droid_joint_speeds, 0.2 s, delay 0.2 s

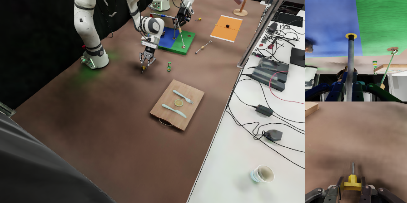R joints 48 24 -6 -136 -41 118 148, 349 -408 29, 6 -77 -64, -97 -21 16, 33. L joints -22 20 -21 -131 -110 143 -30, 383 33 122, 2 -86 -51, 100 2 0, 12. Camera 880 -1118 845, -31 47 -83, 85 52 -2

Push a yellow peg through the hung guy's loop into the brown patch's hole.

[-0.19, -0.60, -0.01, -0.05, 0.39, 0.26, -0.17, 1.00, 0.00, 0.00, 0.00, 0.00, 0.00, 0.00, 0.00, 1.00]
